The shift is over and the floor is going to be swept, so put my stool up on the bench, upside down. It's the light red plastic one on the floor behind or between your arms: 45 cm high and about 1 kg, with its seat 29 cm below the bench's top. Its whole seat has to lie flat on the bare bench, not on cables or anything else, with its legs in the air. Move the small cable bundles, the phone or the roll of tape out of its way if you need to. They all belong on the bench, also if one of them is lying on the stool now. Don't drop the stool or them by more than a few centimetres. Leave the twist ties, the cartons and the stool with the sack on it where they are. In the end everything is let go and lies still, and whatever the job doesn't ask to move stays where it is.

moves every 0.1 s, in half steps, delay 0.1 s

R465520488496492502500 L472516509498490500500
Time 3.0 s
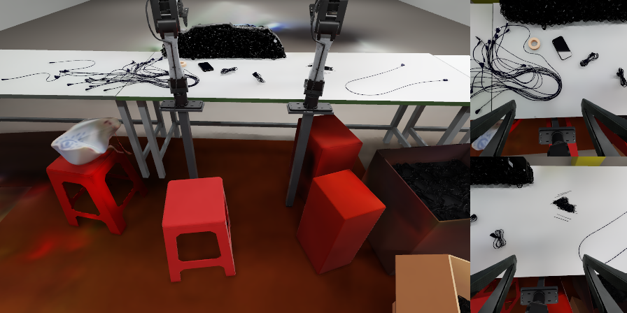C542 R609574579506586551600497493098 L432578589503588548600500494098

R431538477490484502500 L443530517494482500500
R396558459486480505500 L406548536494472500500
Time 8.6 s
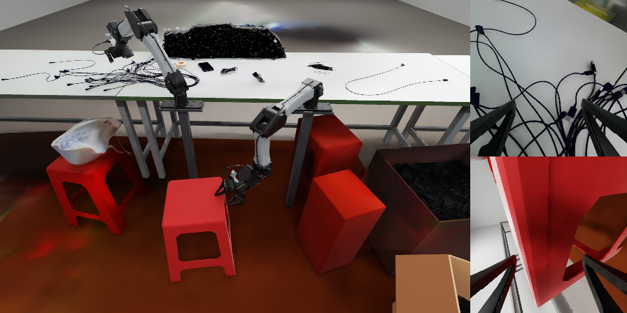C542 R484731437416550480550587507098 L327633629449570550570499572098

R458500502505500524500
R462500508507500518500
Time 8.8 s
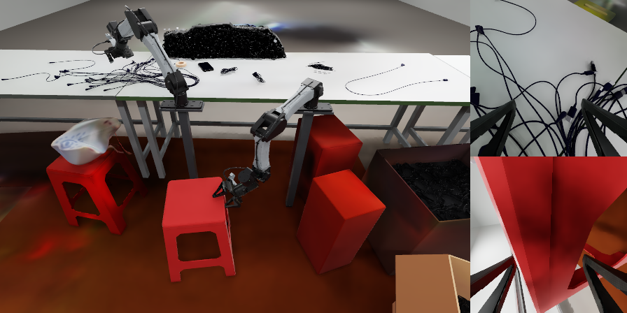C542 R481731435412543479543590506098 L327633629449570550570499572098

R472498511508500510500
R479496515506500506500
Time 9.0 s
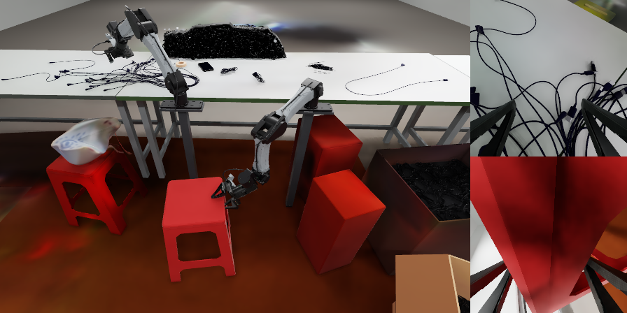C542 R480732435411541479540591507098 L327633629449570550570499572098

R485494515506502504500
R487498515
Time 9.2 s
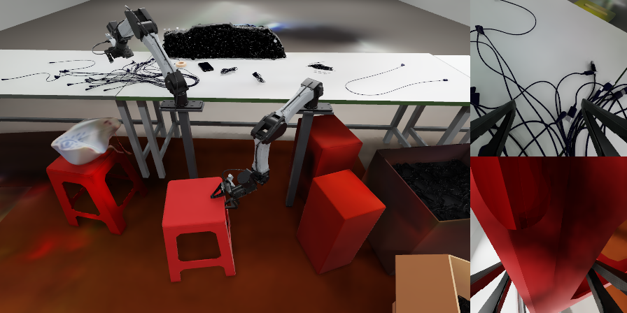C542 R479731435411540480539592508098 L327633629449570550570499572098

R489500515
R489500513
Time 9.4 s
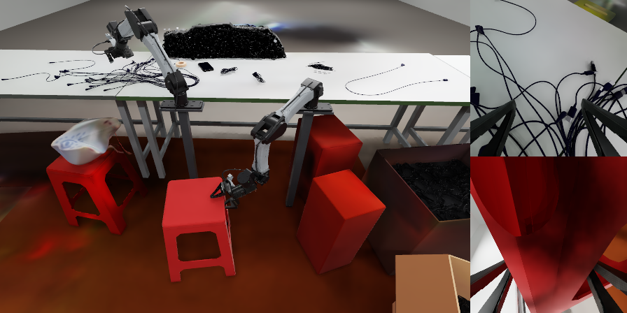C542 R479731435410540480539592508098 L327633629449570550570499572098

R491500512
R492500508
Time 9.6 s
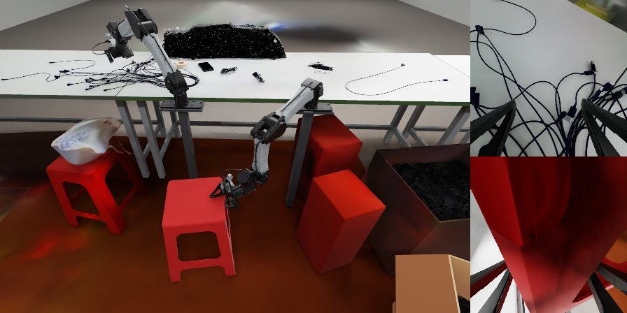C542 R479731436410539481538592509098 L327633629449570550570499572098

R494500506
R496500502
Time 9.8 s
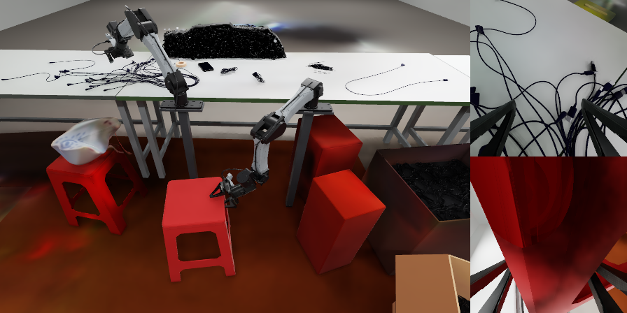C542 R478731436410539481538592510098 L327633629449570550570499572098

hold
hold
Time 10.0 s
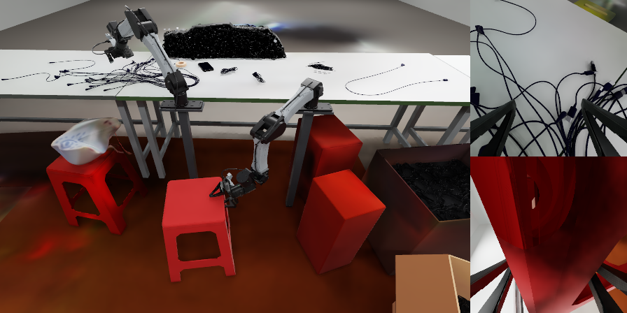C542 R478731437410539482538592510098 L327633629449570550570499572098

hold
hold
R500500498498498500460
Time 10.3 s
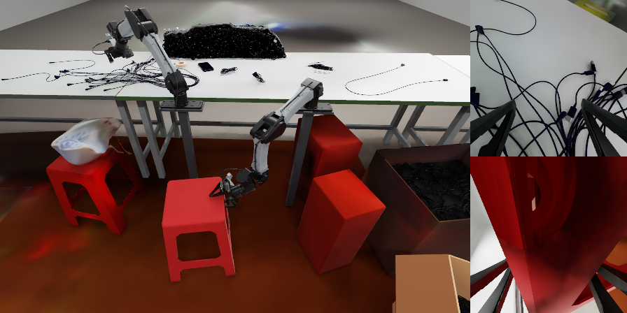C542 R478731437410539482538592510098 L327633629449570550570499572098

R500500498498498500460
R500500498498498500460
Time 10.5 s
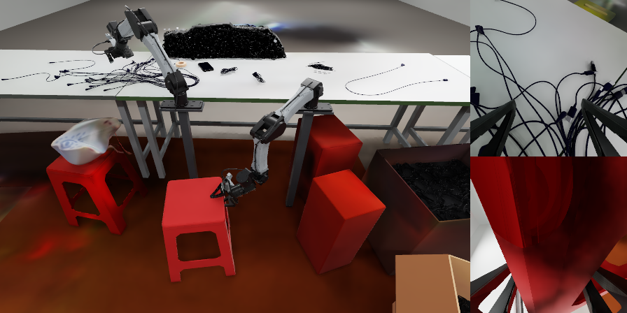C542 R478731437410539481538592509079 L327633629449570550570499572098

R502500498500498498460
R502500498500498498460
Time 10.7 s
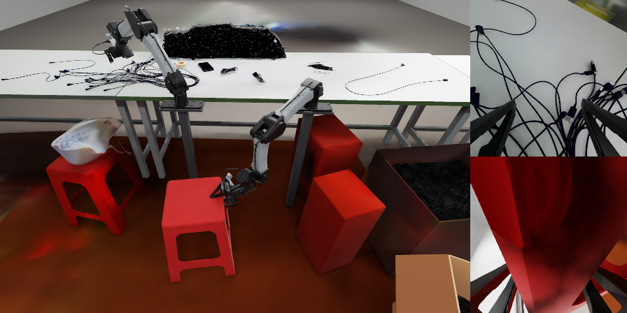C542 R478731437410539481538592509079 L327633629449570550570499572098

R502484500
R502468500502500496490
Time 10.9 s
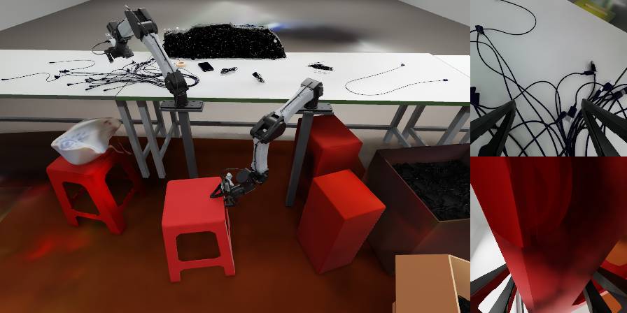C542 R478731437410539481538592509079 L327633629449570550570499572098

R500432500502500494490
R492394492502500492490
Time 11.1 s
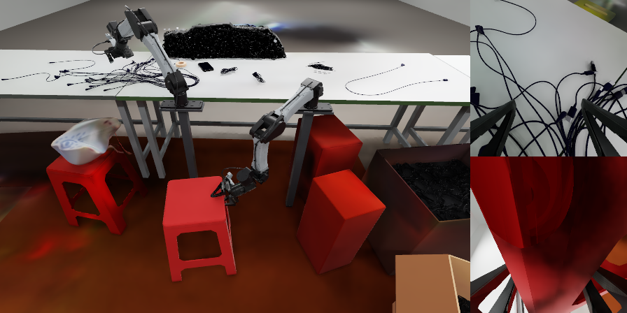C542 R479729438411541481540591509079 L327633629449570550570499572098

R479346483502500490490
R463302470500500490490
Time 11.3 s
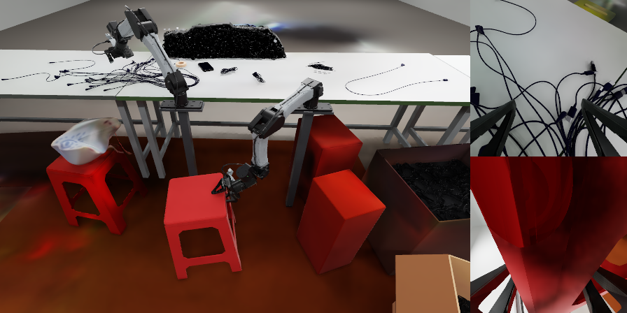C542 R480724440414549483548587510079 L327633629449570550570499572098

R448284456500496490490
R437278445500490490460
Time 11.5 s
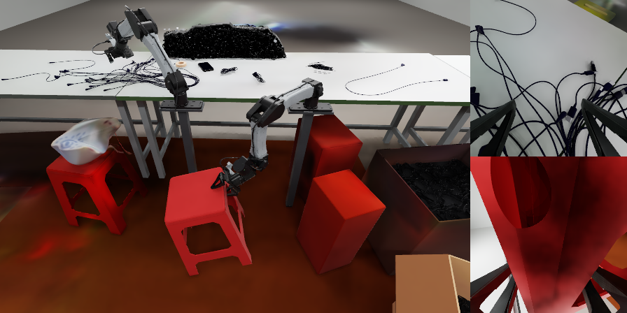C542 R479714441420558486557581512072 L327633629449570550570499572098

R441300437504476492460
R447318432510464494460
